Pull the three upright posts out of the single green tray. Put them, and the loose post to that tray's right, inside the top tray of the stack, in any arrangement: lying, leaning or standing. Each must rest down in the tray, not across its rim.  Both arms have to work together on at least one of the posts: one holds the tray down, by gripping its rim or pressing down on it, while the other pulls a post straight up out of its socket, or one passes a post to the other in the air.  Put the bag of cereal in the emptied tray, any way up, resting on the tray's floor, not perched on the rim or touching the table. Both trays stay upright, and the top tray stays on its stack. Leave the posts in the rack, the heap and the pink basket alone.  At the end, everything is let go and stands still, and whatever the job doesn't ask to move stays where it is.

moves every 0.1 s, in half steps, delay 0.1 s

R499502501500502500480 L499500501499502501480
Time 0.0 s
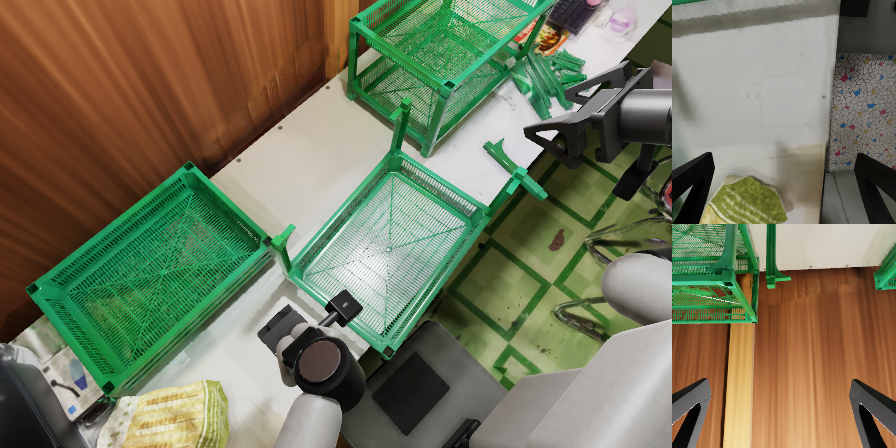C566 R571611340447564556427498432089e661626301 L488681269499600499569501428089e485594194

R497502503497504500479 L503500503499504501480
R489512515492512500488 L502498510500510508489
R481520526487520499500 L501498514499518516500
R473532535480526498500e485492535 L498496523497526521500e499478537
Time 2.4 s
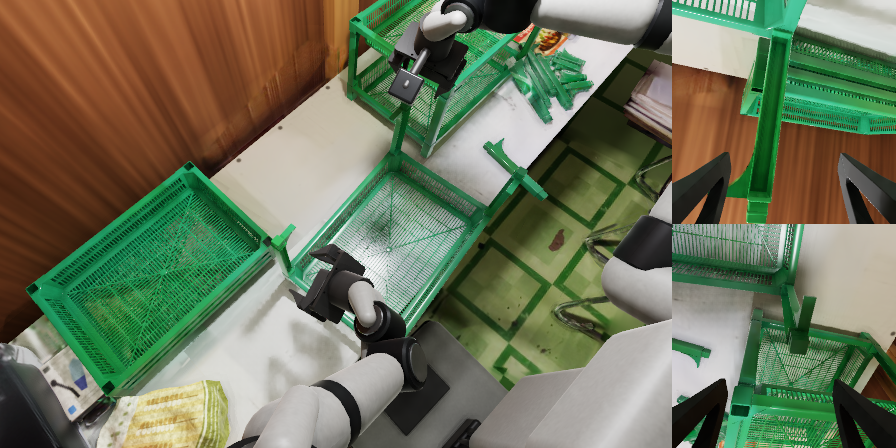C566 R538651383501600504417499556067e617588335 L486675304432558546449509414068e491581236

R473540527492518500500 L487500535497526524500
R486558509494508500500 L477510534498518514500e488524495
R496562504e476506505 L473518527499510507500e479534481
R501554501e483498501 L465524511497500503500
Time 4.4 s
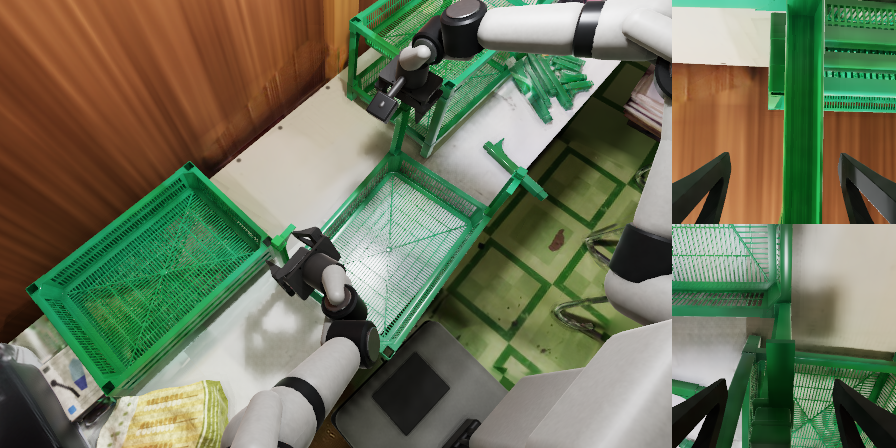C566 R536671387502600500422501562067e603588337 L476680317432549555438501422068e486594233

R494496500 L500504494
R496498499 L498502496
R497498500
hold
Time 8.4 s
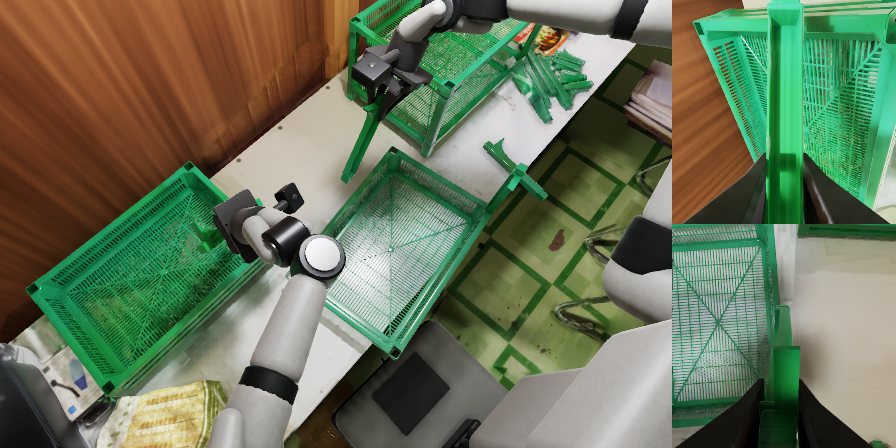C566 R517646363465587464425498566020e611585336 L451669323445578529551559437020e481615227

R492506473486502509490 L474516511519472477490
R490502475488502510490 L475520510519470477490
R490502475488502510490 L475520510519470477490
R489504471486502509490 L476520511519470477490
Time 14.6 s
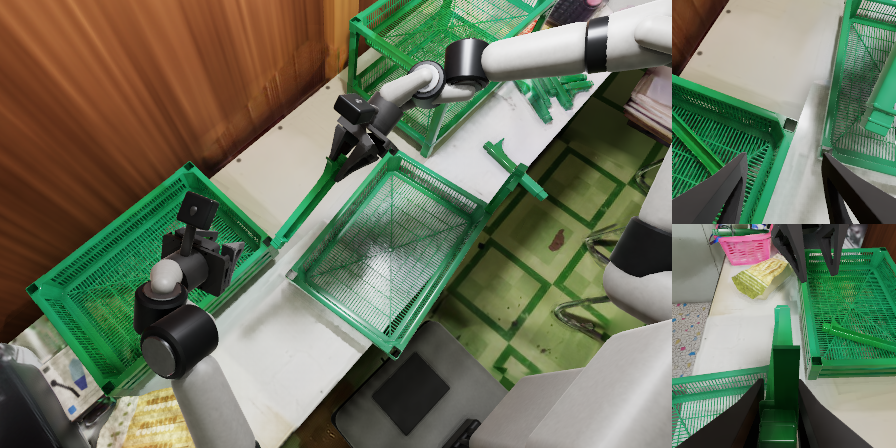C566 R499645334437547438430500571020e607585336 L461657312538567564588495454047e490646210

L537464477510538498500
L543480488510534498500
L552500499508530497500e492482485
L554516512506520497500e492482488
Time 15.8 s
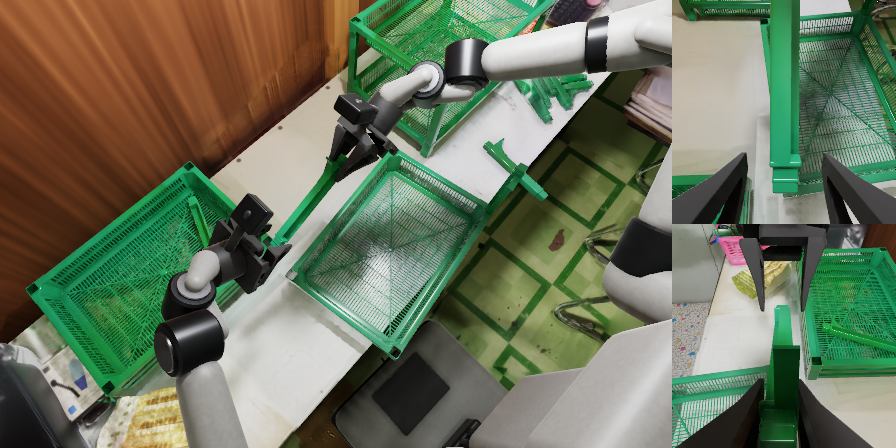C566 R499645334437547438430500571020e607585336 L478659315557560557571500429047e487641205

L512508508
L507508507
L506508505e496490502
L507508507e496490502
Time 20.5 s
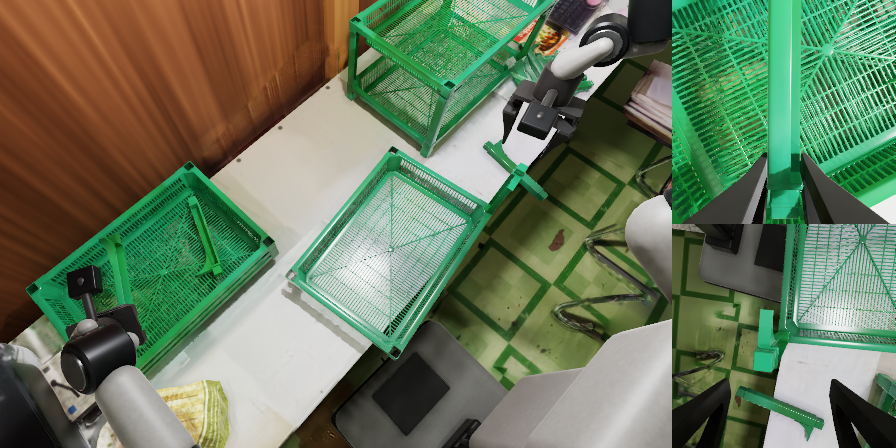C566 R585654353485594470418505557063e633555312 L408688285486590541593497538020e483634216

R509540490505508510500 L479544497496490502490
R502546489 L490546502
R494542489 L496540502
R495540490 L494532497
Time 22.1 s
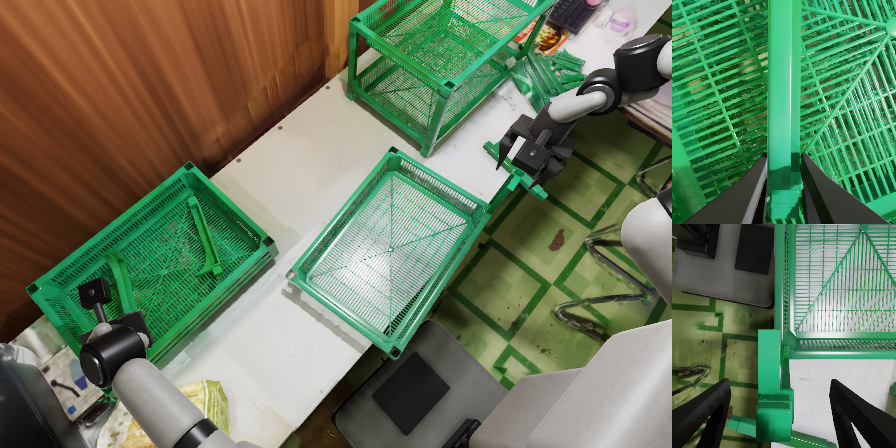C566 R584669348480594472420501560063e634559315 L405703286484591539591498541020e485636225

R500504503 L496504496
R500504503 L497502497
hold
hold
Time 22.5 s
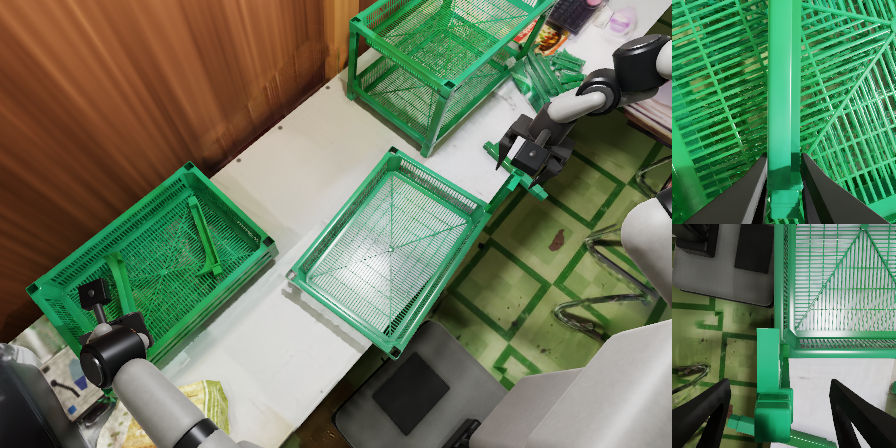C566 R584669348480594472420501560063e634559316 L405704285484591539591499542020e485637225

hold
hold
hold
R501500499500500500460 L499500501499500501529
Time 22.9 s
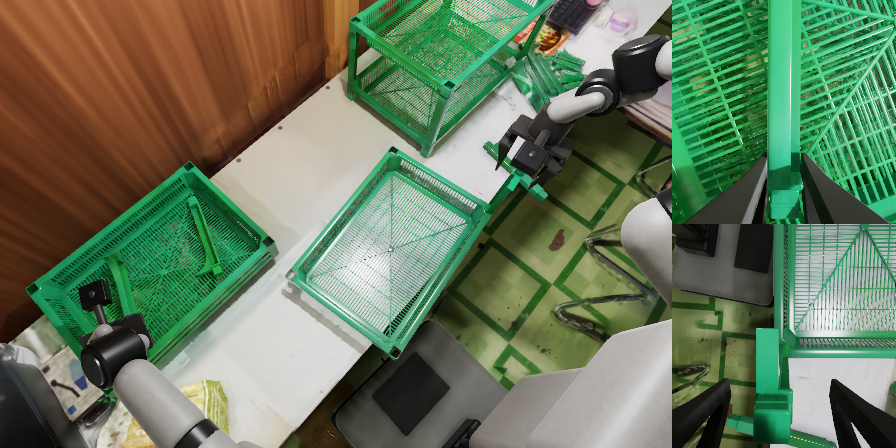C566 R584669348480594472420501560063e634559316 L405704285483591539591499542020e485637225

R504500498500500500460 L499498501499500501529
R504500498500500500460 L503492500500500500525
R504498498500500500469 L503486497500500500506
R503498497500500500480 L506462484
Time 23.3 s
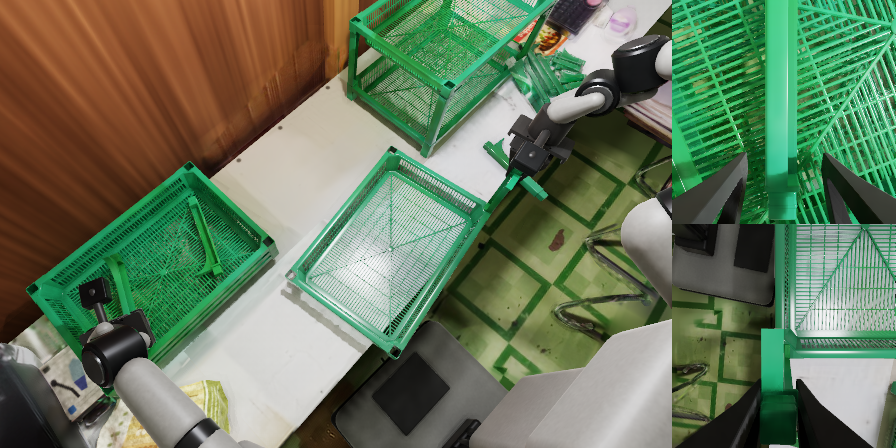C566 R584669348480594473420500559020e634559316 L405702286482590539591501541047e484637223

R503498497500500500481 L512446473
R503498497500500500481 L508462480
R503494497 L515462484501502496500
R504488498 L528452485503504494500
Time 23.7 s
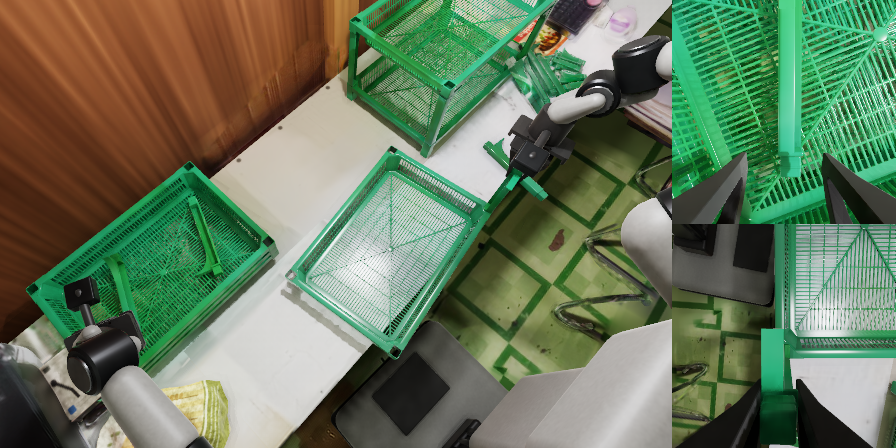C566 R584669348480594473420500560020e634559315 L407691282482590539591500541047e484635215

R501488499 L522456488503506497500
R499472501 L525464496504512498500
R497458500 L547470508508520494500
R482440499496502502490 L562472519510526493500
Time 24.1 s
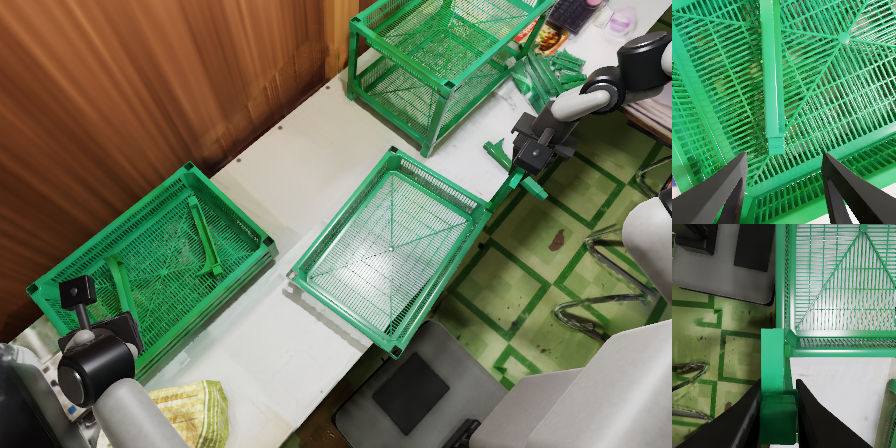C566 R584665348480594473419500559020e633557313 L412683283486589544595499532047e483634209

R467432497493502505490 L557470520511528494500
R472452498494500503490 L537482513507518495500
R462458500493502505490 L534488510506516497500
R448458498489504506490 L539486514507518495500
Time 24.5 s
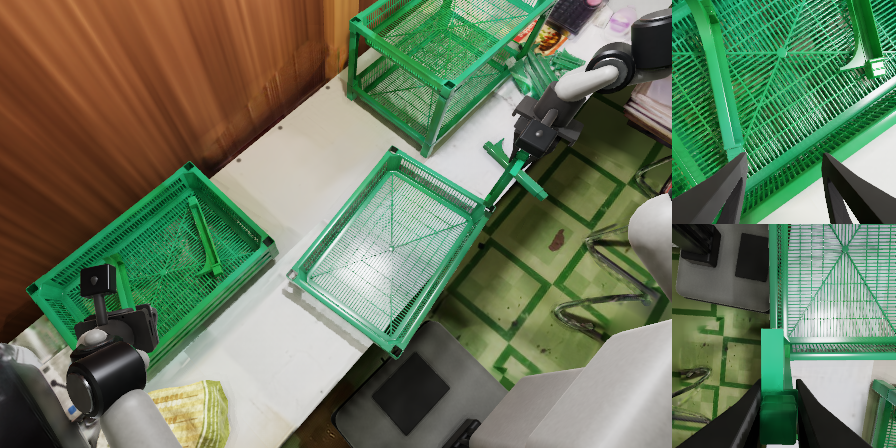C566 R579655347478592469420501560020e634554310 L420678286493586550598497519047e484634203

R438454500487504505490 L546480518510522495500
R439456501487506505490 L542478517510520495500
R438456503486506506490 L542480517507520495500
R439458501486506506490 L543482518507522495500
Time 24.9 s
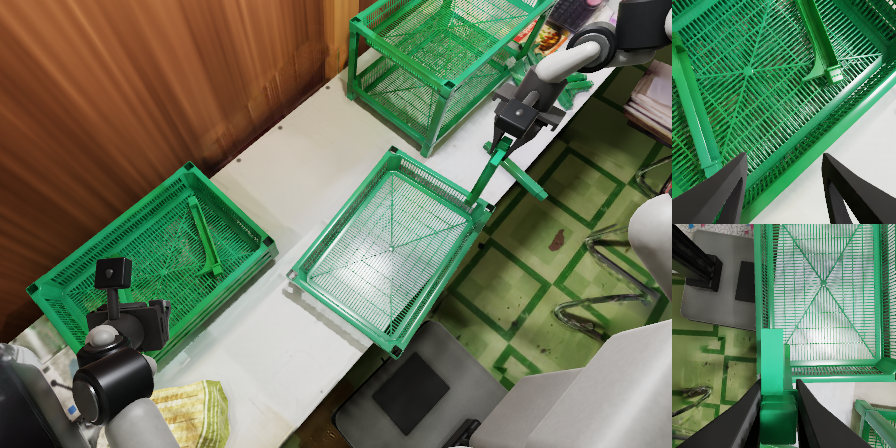C566 R566646347474589462422504562020e634556312 L427673290502583556600494505047e484633200

R460474502490504505490 L530488511506514497500
R462474500490504505490 L530488509506514497500
R450466501486506503490 L537486513507518495500
R435456500486506506490 L545480519508522494500
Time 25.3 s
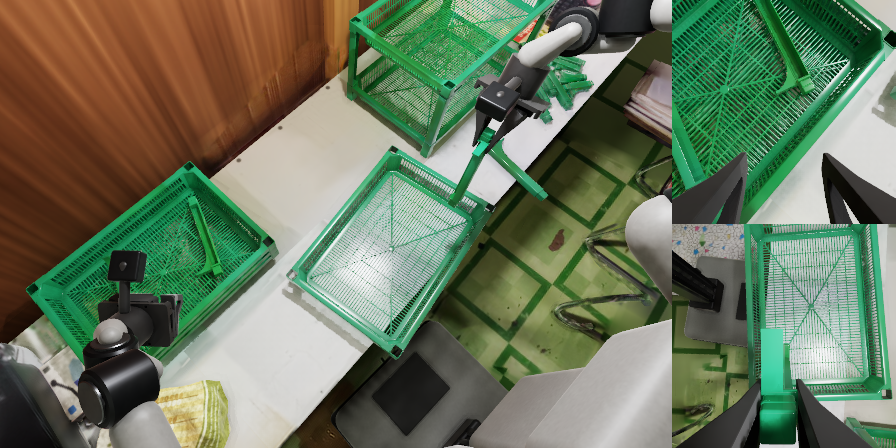C566 R556640346471585456423507563020e634559316 L434670293509580559600494493047e484633198

R460474502490506505490 L527486512506512497500
R462480500487504505490 L530484511506514497500
R449476499483506506490 L540482515507520495500
R430480496481506515490 L555472523511528494500
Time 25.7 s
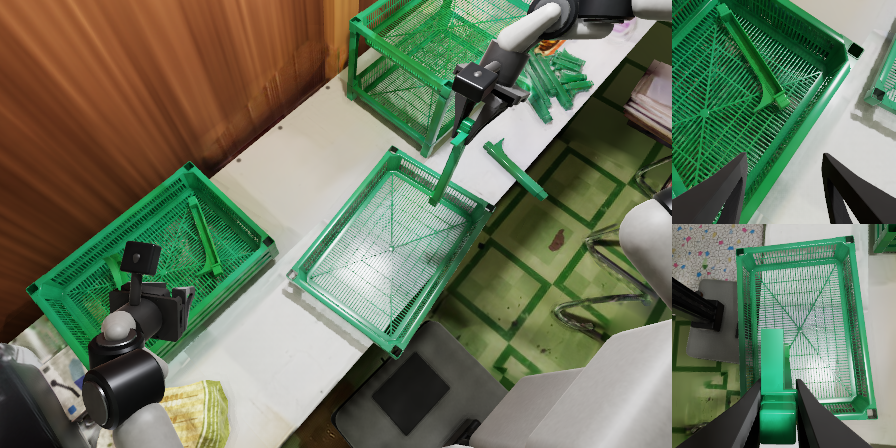C566 R546634346466580450424508565020e633564321 L440666296517577561598493481047e485632197

R432498494478506518490 L561468526513530495500
R435518494474508522490 L563466526513530495500
R436528496473508524490 L563466526513532495500
R435528494476506527490 L563466526513532495500
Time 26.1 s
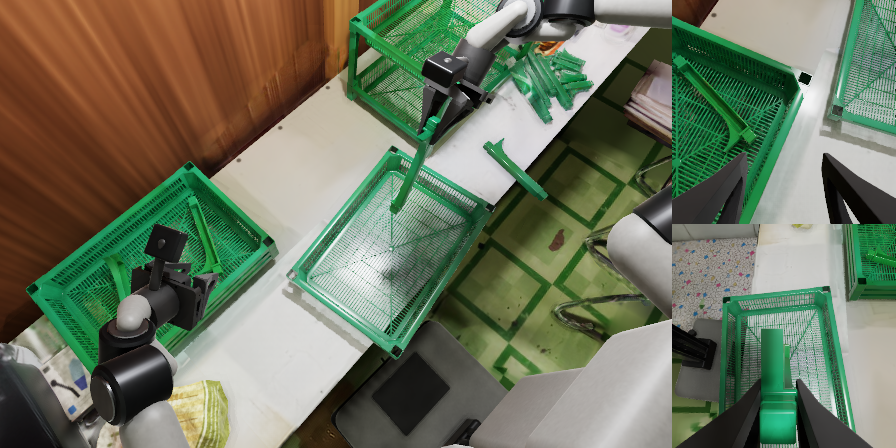C566 R531636344452563439425506566020e628574329 L452659302533571563591495458047e484632197

R433526496477506525490 L564464528513532495500
R435528494477506525490 L566464531513532495500
R433528496477508525490e460558529 L566462531513532495500
R435528494477506525490 L565478530513530495500
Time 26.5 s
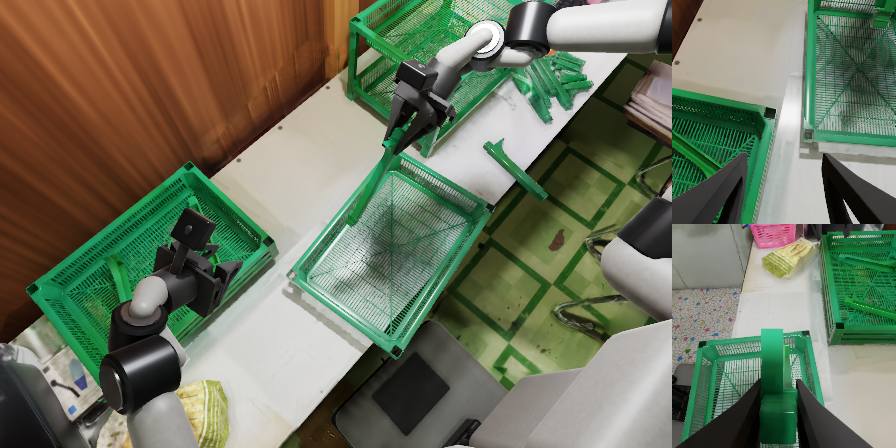C566 R519639342441547434426503567020e621583334 L462654306545566560582497442047e484633199

R435528494477506525490 L566492528513528495500
R442522490480506522490 L561514526508520497500e500506511
R450516484484504518490 L549522523506514497500e500504508
R460508488486504515490 L535520518504508498500
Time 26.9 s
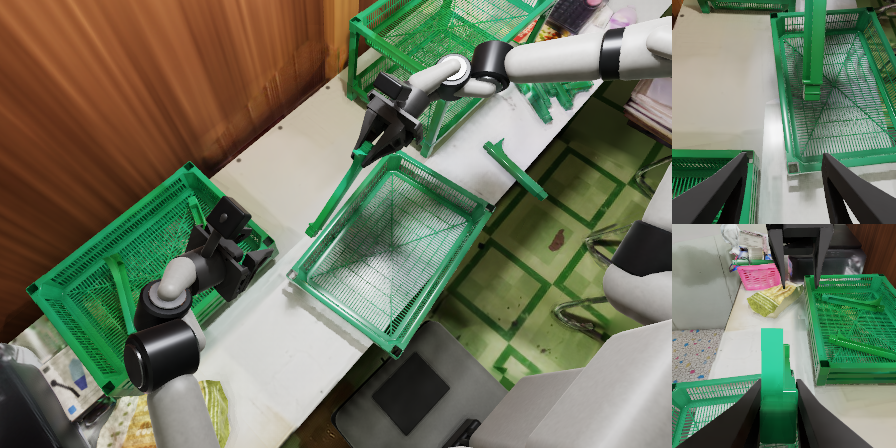C566 R508644339434528430428502569020e614592338 L475656311556561556572499430047e485634201

R476500497492504509490e468494503 L516504512
R481496494496504507490e472484501 L510506512
R480492490497502506490 L512512514
R477486481495500509490 L516514515
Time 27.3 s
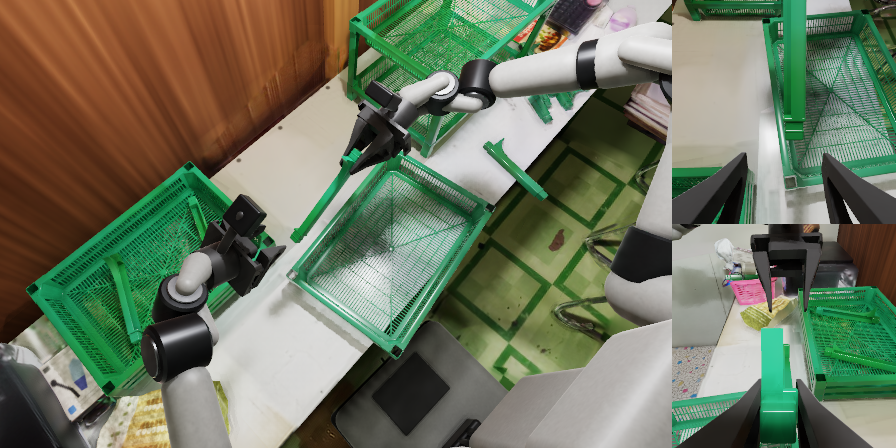C566 R504645338431522431429502571020e609593338 L478658314557560556571500429047e485636202

R482492487496500507490 L510510512
R487498493496502504490 L507506510
R488496495496502504490e484494499 L506506508
R486490495496502507490e484492499 L506506508
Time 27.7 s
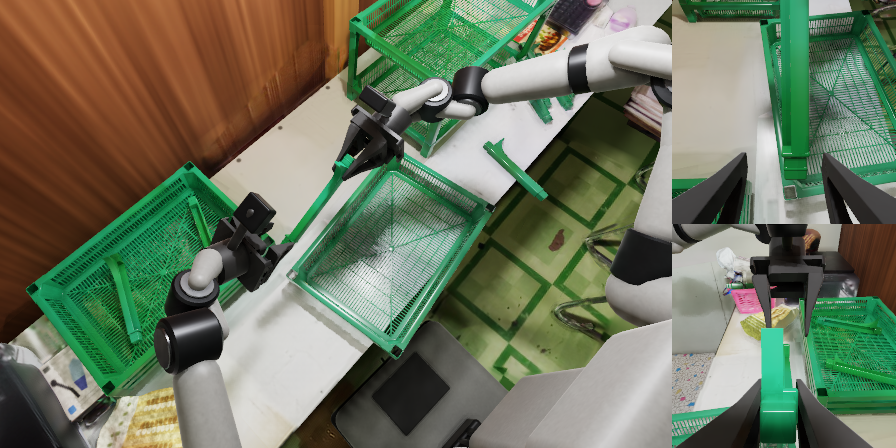C566 R501645335431517430429501570020e607593339 L480660316557560557570500429047e485637204

R487496493497502506490 L506506508
R488494495497502506490 L506506508
R491494498 L503504506
R494496500
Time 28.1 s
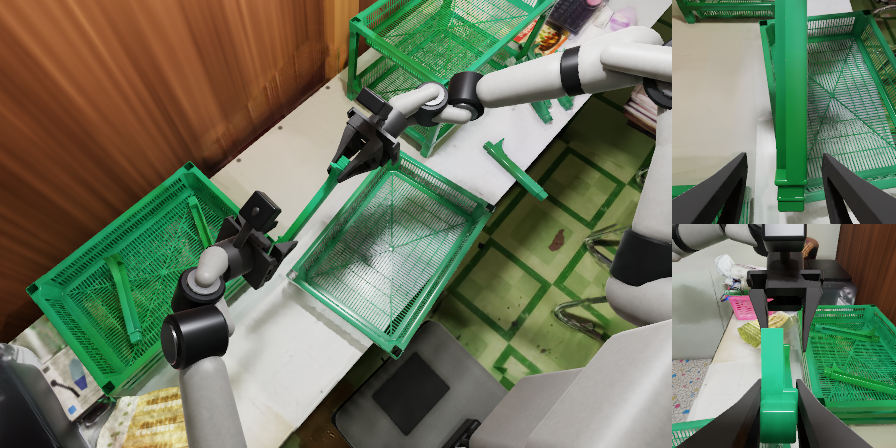C566 R500645334430516430429501571020e605593339 L481661317557560557570500429047e486638204

R494492500
R496490502
R494490503
R496490502
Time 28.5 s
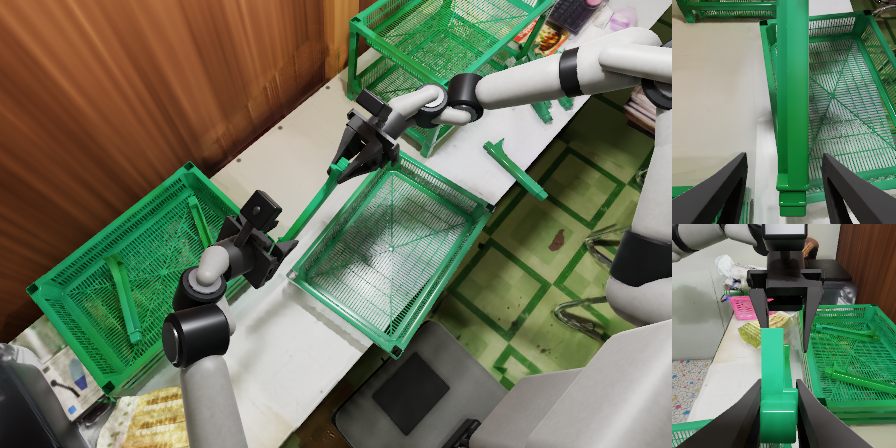C566 R500645334430515430429501571020e605593339 L481661317557560556570500429047e486638205

R496494502
hold
hold
hold
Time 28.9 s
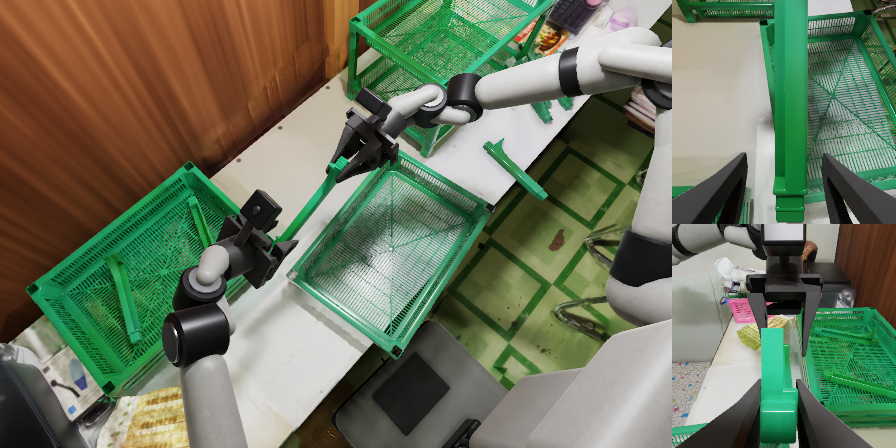C566 R500644334430515430429500571020e605593339 L481661317557560556570500429047e486637205

hold
L500500500500502500460
L500498500500502500460
L501498499500502500467
L500498500500500500481
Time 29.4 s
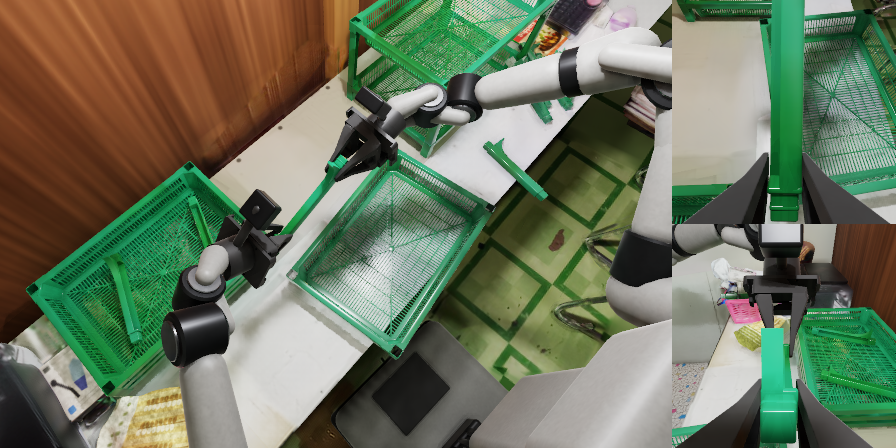C566 R499644335429514431430500572020e605593339 L481661317557560556570500429020e485637205

L500498500500500500482
L503498500500502500482
R501500499500500500540
R501500499500500500540
R504498504500500500540
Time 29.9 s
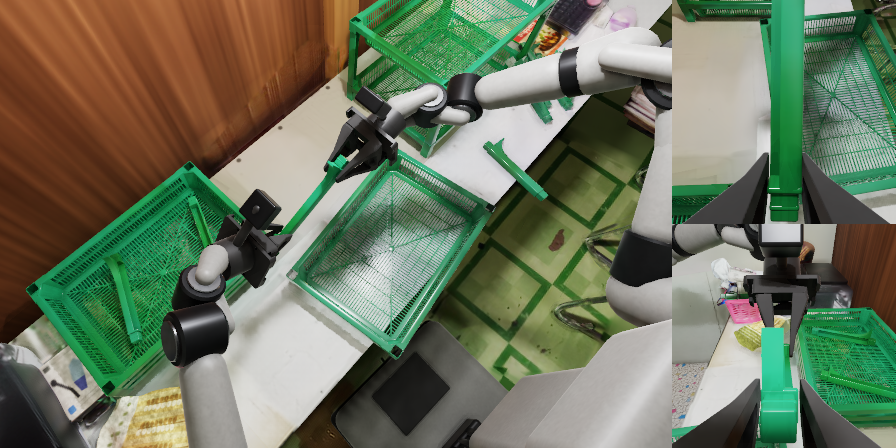C566 R499644335429514431430500572045e605593339 L481660317557560556570500429020e485637205

R510496509500500500520
R525490523501500499506 L490502496499498499490
R538484535 L480502492497496500490
R550482546501504496500 L458506486494488500490
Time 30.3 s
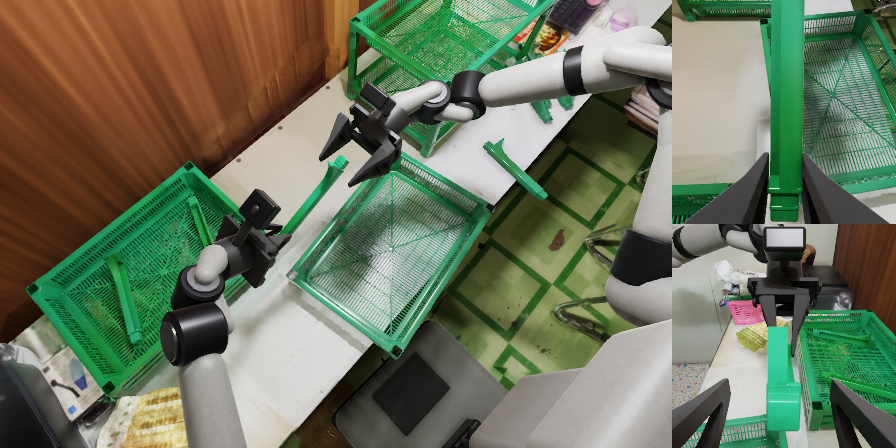C566 R503642338429513431430500572063e608593338 L480661317557560556571499429019e485637205

R556486546501504493500 L441504481493480502490
R561496540501506487500 L428516478489472503490
R564502531504508484500 L431524478487468502490
R565504527505508480500e549464485 L433530479486464501490
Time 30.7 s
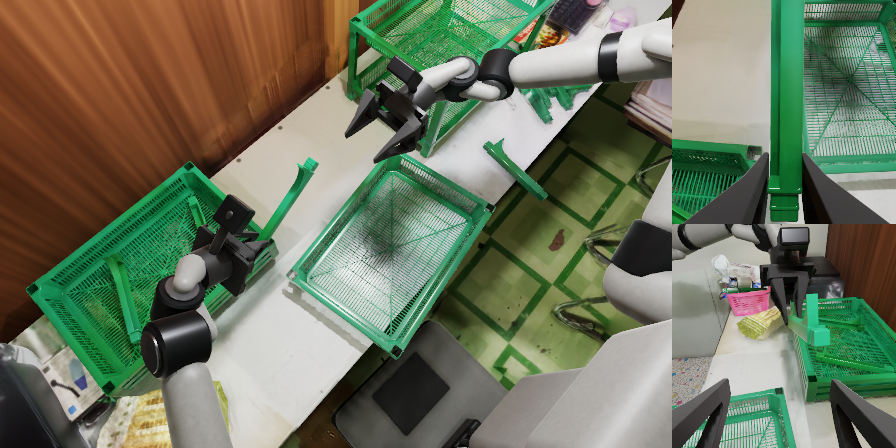C566 R514641346428520434433504574063e617589337 L468663313546566560581497441019e485635203

R565502530506510481500e546464482 L430532476485462502490
R564498531506510481500 L432534476485462502490
R564500528505510483500 L431536475485462502490
R564500528506510481500 L431534475485462502490
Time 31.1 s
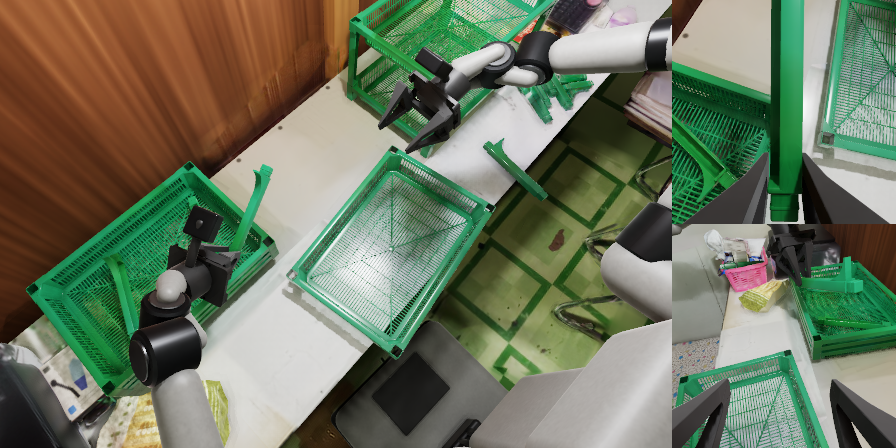C566 R528643352427532440440510579063e625583334 L455669309529572562593493465019e484635203

R562502527506510481500 L430534476483462504490
R561500526506510481500 L433530479485464505490
R561500526506510481500 L430524482485464505490
R562502527505510480500e519468477 L433526482486464503490
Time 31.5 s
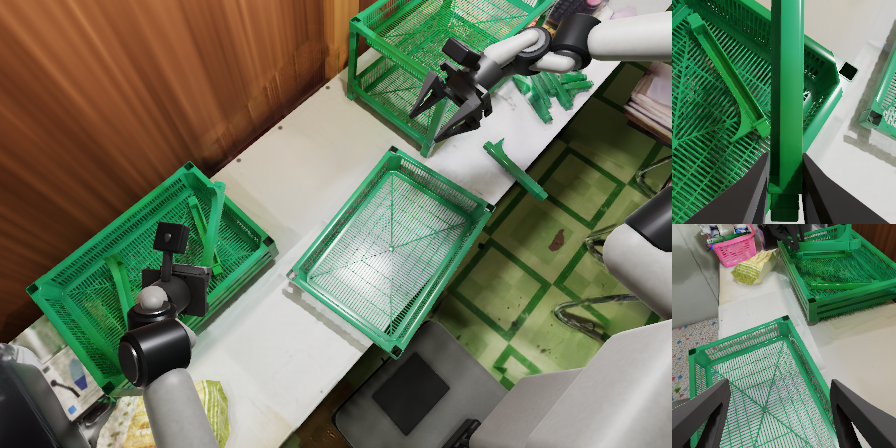C566 R542644359427546449449515585063e631575329 L439676303510581558599492494019e484635206

R562502527505508480500e513468477 L434528480486464503490
R562502527503508481500 L434528480486464503490
R566506531505510480500 L434526480485464505490
R568506532506512479500 L436524482485464505490
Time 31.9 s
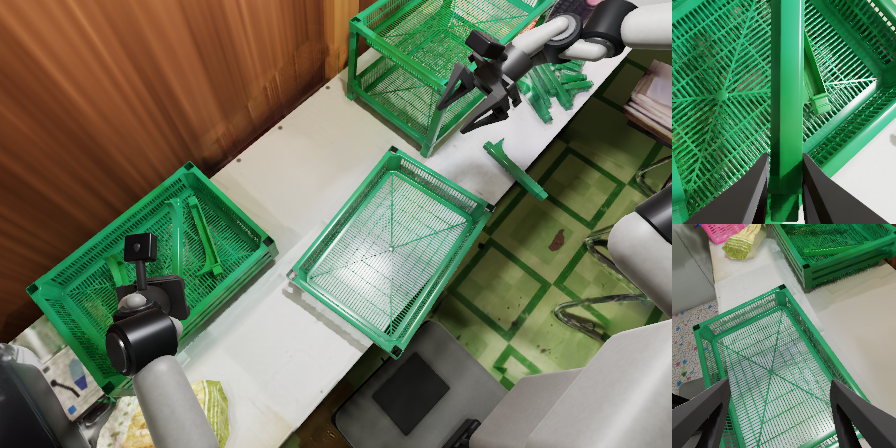C566 R553645364430554453456518588063e632570325 L427682299497586551598494517019e484636212

R568506532506510479500 L436524482486464503490
R569506531506510479500 L446532485489468503490
R569508531506510479500 L454538488489474503490
R565508527506510479500 L473546494493484502490
